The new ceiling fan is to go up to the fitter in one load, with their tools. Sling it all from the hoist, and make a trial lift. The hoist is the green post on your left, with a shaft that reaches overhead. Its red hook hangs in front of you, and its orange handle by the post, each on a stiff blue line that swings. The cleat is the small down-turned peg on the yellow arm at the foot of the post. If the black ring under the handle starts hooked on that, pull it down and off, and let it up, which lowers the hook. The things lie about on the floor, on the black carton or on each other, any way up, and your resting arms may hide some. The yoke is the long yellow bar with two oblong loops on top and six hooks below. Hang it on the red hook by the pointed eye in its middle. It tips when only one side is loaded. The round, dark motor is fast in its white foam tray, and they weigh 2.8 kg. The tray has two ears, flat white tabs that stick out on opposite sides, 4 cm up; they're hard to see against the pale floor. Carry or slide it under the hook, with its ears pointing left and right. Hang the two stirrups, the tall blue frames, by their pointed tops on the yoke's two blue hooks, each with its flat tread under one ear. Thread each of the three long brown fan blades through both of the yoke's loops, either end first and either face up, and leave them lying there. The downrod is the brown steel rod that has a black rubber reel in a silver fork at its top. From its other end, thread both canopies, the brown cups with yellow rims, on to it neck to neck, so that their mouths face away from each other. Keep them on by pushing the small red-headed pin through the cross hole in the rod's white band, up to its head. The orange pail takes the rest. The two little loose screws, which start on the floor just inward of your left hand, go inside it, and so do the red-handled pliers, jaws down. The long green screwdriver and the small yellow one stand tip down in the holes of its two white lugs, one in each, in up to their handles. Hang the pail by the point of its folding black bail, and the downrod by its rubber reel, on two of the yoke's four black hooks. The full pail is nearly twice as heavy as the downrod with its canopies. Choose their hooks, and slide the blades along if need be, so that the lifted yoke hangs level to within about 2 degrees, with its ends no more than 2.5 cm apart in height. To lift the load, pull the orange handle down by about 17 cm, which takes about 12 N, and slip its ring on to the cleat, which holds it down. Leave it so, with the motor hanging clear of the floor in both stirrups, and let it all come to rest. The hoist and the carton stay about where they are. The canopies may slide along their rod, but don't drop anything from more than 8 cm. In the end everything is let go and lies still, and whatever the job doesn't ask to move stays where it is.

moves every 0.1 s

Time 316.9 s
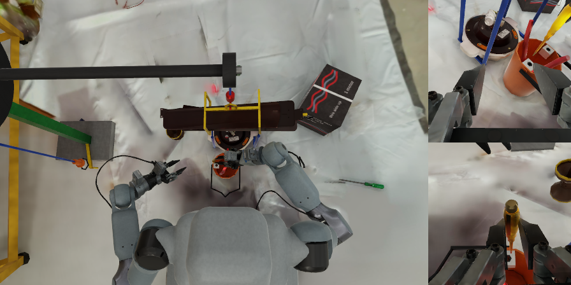C579 R480828295419559500499499600015e595787223 L445830292571550550568471432049e415771171

R499509499
R500506499
R500503498
R499500499
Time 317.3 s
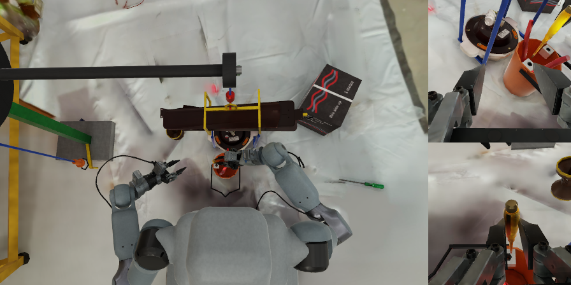C579 R480830295419559499499499600015e595787223 L445830292571550550568471432049e415771171

hold
R500503497
R501506495
R500506495
R500505498
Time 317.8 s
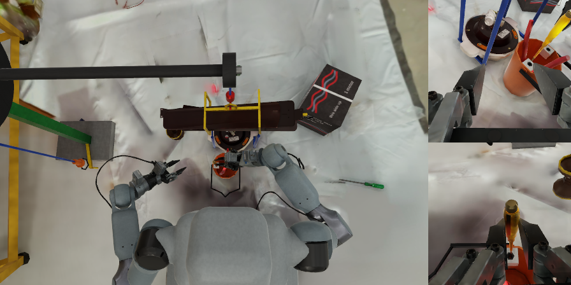C579 R481831294419558500499499600015e595787222 L445830292571550550568471432049e415771171

R500505499
R500506499
R499506499
R499506499
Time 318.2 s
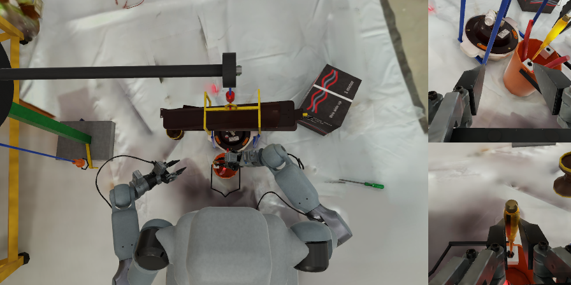C579 R481833294419559500499499600015e594787221 L445830292571550550568471432049e415771171

R499506499
R500506499
R500507499
R499508499
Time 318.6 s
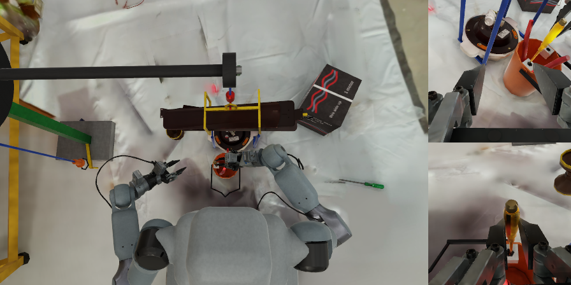C579 R481835294419558500499499600015e594787221 L445830292571550550568471432049e415771171

R499508499
R499505499
R500503499
hold
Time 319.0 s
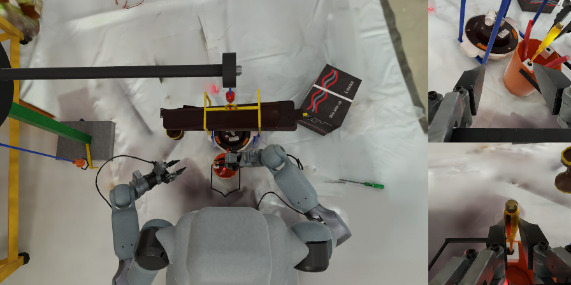C579 R481837294419559499499499600015e594787221 L445830292571550550568471432049e415771171

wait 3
R499508498
R499515498
R500514498
R500511499
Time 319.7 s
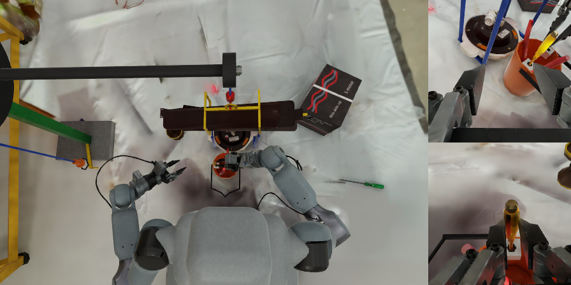C579 R481841294419559499499499600015e593788221 L445830292571550550568471432049e415771171

R500510500
R500510499
R500508499
R500507499
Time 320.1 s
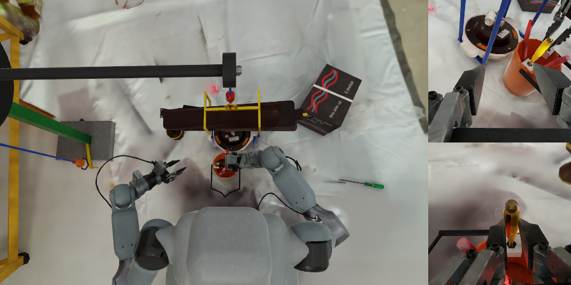C579 R481845294419559500499499600015e592788221 L445830292571550550568471432049e415771171

R500508499
R500508499
R499505499
R499502499500500500519
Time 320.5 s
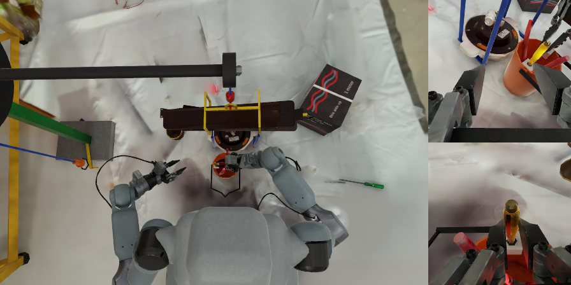C579 R481847294419558500499499600015e592788221 L445830292571550550568471432049e415771171

R499501499500500500519
R500501499500500500516
hold
hold
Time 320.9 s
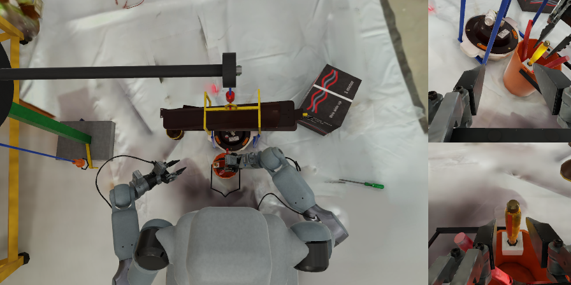C579 R481847294419558500499499600032e592788221 L445830292571550550568471432049e415771171

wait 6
R513496505
R527491510
R526491512
R525492509500503501500
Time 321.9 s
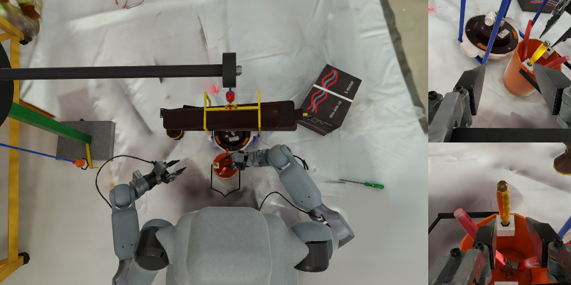C579 R489846296419559500499499600032e596786221 L445830292571550550568471432049e415771171

R530491506498505501500
R528496504498504500500
R526498500497507501500
R530501496496511503500
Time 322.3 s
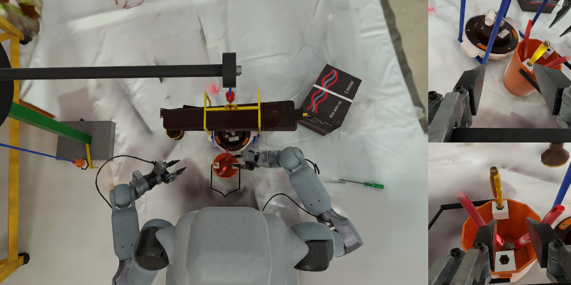C579 R501844297418557506509503600032e602782214 L445830292571550550568471432049e415771171

R530503495496511502500
R530503494495512501500
R532501495495513502500
R530503494495511502500
